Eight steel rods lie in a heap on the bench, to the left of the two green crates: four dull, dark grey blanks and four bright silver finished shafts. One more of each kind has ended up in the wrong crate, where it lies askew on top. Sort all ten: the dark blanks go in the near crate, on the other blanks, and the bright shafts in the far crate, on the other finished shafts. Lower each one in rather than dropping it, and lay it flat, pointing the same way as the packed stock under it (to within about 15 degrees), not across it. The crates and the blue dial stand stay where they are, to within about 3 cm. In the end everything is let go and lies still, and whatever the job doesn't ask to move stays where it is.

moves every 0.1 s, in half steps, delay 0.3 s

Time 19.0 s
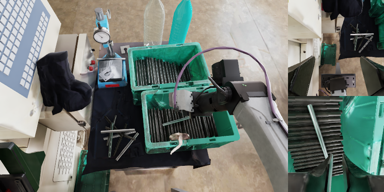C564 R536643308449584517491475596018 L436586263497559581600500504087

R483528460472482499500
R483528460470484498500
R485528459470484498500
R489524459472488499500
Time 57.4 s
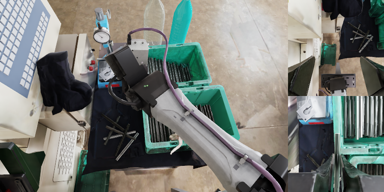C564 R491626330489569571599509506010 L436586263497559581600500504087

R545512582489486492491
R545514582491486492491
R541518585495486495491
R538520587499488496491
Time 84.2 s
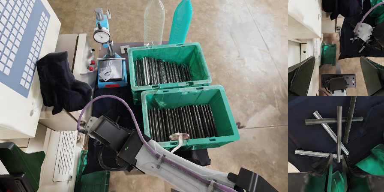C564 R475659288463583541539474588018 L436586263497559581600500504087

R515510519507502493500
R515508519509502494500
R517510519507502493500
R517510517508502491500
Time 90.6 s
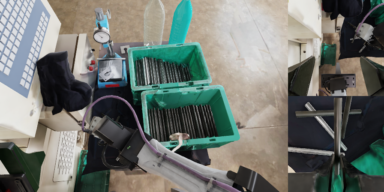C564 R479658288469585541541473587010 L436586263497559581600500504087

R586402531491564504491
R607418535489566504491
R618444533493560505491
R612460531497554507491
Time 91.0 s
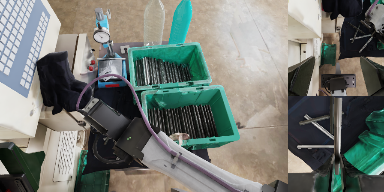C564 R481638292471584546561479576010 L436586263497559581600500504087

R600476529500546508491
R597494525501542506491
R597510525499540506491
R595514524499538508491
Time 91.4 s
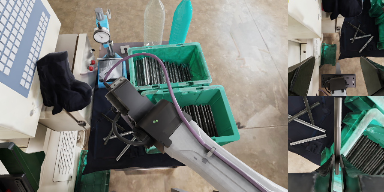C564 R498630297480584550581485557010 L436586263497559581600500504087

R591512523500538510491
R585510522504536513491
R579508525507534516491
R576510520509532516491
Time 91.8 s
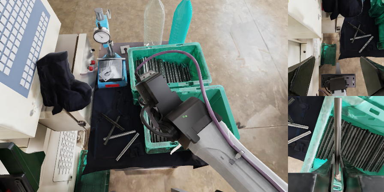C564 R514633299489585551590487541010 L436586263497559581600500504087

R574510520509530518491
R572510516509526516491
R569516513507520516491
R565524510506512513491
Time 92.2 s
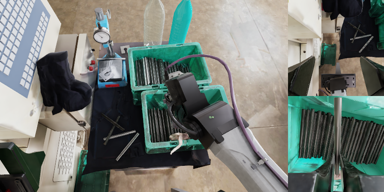C564 R529637299494586551597492524010 L436586263497559581600500504087

R564530508504506513491
R553542510498506510491
R542550512491506504491
R521556516485502501491
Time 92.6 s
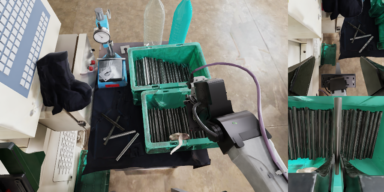C564 R543642297496587550599498512010 L436586263497559581600500504087

R508566520480500500491
R503562519480498500491
R503552517484498501491
R503534517490500500491
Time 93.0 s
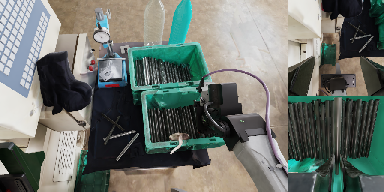C564 R548650296497591542600500508010 L436586263497559581600500504087

R504524519
R504518519
R503518519
R503518517498500502514
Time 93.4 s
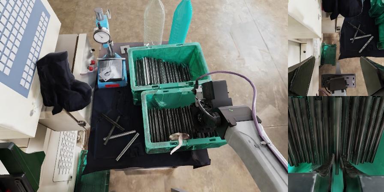C564 R547655295497594534600500509010 L436586263497559581600500504087

R505518517498500500508
R504518519498502500506
R507518516
R508518514
R508518512
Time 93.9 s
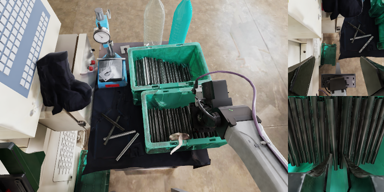C564 R547655296495594534599501510018 L436586263497559581600500504087

R508518512
R508504512502502498500
R508492512508502500500
R499464518508506501500
R490438522506510501500
R463414525507520503500
R440402517505530505500
R425428490499534504500
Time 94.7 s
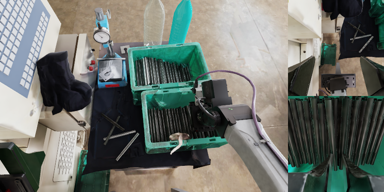C564 R547653298495593536600502509018 L436586263497559581600500504087

R428452472494540501500
R437468466492542499500
R439470466496544497500
R440470472499546496500
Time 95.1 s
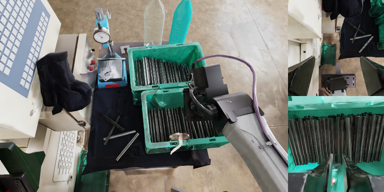C564 R533639301494590544600506501018 L436586263497559581600500504087

R440472472501546496500
R442474475503546494500
R442476473505546495500
R444478473505544495500
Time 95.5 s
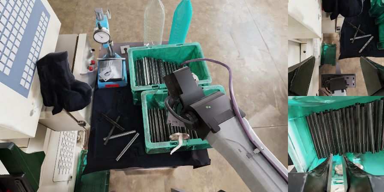C564 R518634296498590544599509486018 L436586263497559581600500504087

R444482475507546493500
R443486477507546493500
R443490479509544494500
R446502482511542496500
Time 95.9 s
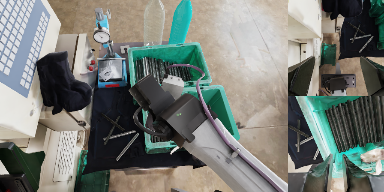C564 R505631292502589546596511474018 L436586263497559581600500504087

R448514484513542496500
R448522486515540497500
R453536489515538497500
R459546488515536497500
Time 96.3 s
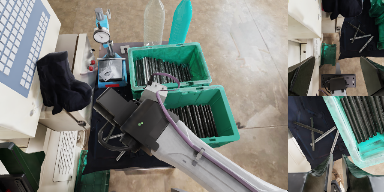C564 R492631288507587548591514460018 L436586263497559581600500504087

R471558490513534494500
R473568491513532494500
R480580490512528492500
R485588491512524490500
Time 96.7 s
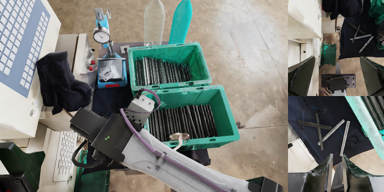C564 R482638284513586549584517449018 L436586263497559581600500504087

R487584493510520490500
R494562501512516492500
R502552502510512490500
R510546502507508485500
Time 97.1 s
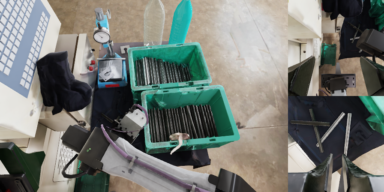C564 R478651280520585549579515441018 L436586263497559581600500504087

R514546501505506483500
R518546499504504480500
R518538499506502481500
R518532499505502483500
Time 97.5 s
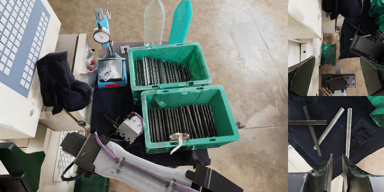C564 R476657279523585548577515438018 L436586263497559581600500504087

R520532500505500483500
R522532500503500482500
R522532500503500482500
R520530500503500482500
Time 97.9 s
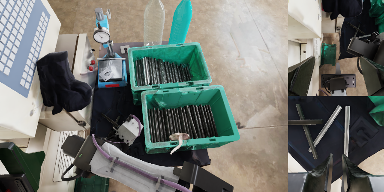C564 R476661278525584548577512437018 L436586263497559581600500504087

R520524500505500483500
R520518502505500485500
R520514502505502485500
R520514504505502485500
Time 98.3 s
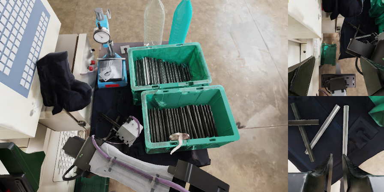C564 R476664278527584547577510437018 L436586263497559581600500504087

R520514504505502485500
R520508502505500487500
R516500499504500491500
R515496499501500492500
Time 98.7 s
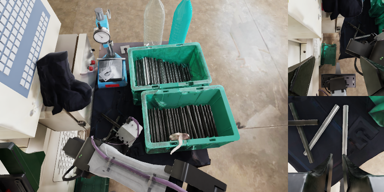C564 R477666278529583548577509437018 L436586263497559581600500504087

R515498497499500494500
R513498496
R509500498
R505500497
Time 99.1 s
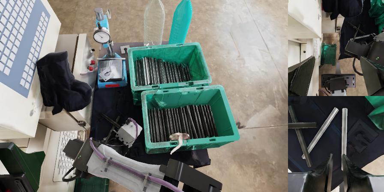C564 R478666279531581549577508437018 L436586263497559581600500504087

hold
hold
hold
hold
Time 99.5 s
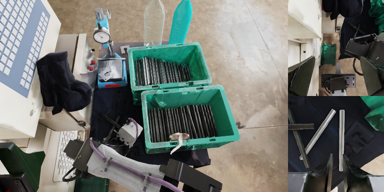C564 R479666278532581549578507437018 L436586263497559581600500504087

R503518496497498495509
R505536493496498489509
R505544493494498487506
R503548494494498487500
R499536496496498491500
R496526499497498493500
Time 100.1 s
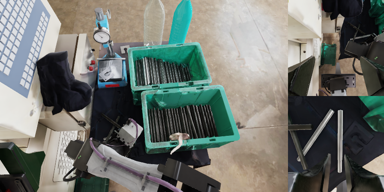C564 R480669278535580548578503437026 L436586263497559581600500504087

R492516500
R490510500
R490506500
R490506500
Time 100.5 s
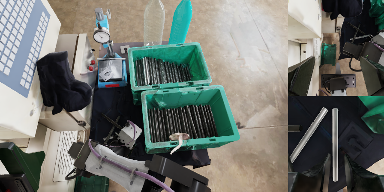C564 R481674277540579546578498437026 L436586263497559581600500504087

R490506500
R490506500
R490506500
R490504500
R490506500499500504474
R490506500499500504474
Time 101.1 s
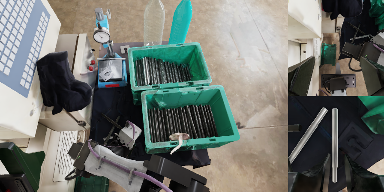C564 R481674277540579547578497438026 L436586263497559581600500504087

R492506499497500504487
R492504499497502504491
R492504499497502504491
R494504499499502504491
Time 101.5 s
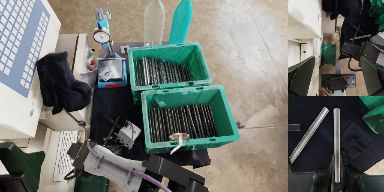C564 R481674277540578547578497438010 L436586263497559581600500504087

R492488499500502508491
R492470500502502513491
R492444500504500521491
R492416500509500528491
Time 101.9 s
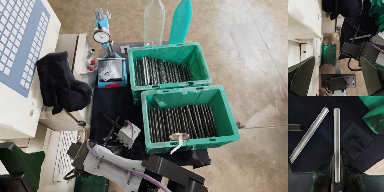C564 R481674278541578547578497438010 L436586263497559581600500504087

R494418501509500528491
R495428503508500522491
R499454504506500513491
R504472501503500507491
R506474503505500507491
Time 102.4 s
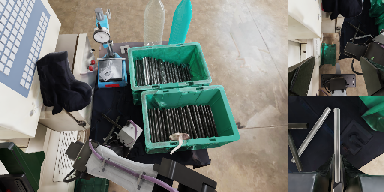C564 R479667277533581548578506438010 L436586263497559581600500504087

R506474503505500505491
R504472503505500507491
R499474506505500507491
R501482504
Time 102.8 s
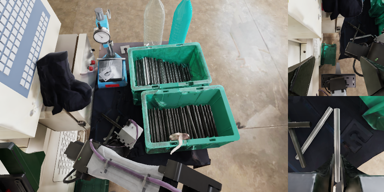C564 R480667277533581548578505438010 L436586263497559581600500504087

R502496502
R504504503
R504504503
R504504503
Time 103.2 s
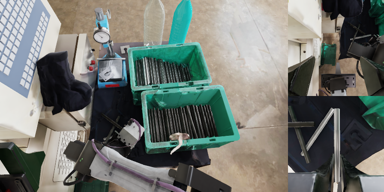C564 R479663277529582549578510438010 L436586263497559581600500504087

R504504503
R502502502
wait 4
R496474509501496496491
R495444517501490496491
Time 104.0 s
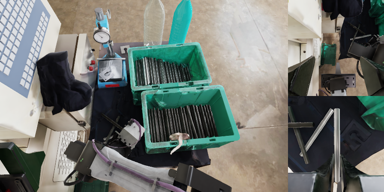C564 R479663277530582549578509438010 L436586263497559581600500504087

R493410537503480493491
R499386549504474489491
R516378564507468487491
R527376572507464485491
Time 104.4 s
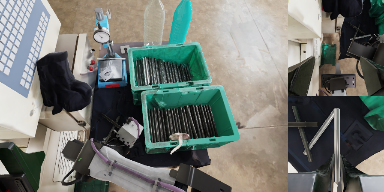C564 R477658279527581552581510442010 L436586263497559581600500504087

R536382578507460485491
R535386584509458487491
R535406582508458491491
R529420585509460496491
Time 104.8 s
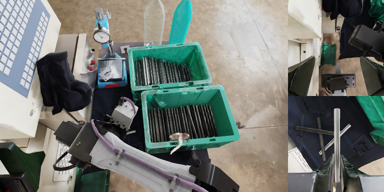C564 R478643291522578558589509454010 L436586263497559581600500504087

R516428585510462502491
R510438585509464506491
R506446585506464509491
R506450587508462514491
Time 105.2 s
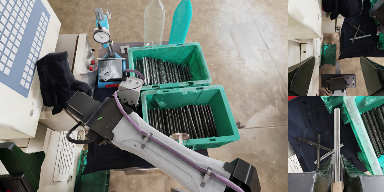C564 R487633303520576562595500469010 L436586263497559581600500504087

R505450591507462516491
R502450588509462516491
R502456588509462516491
R499456591509462516491
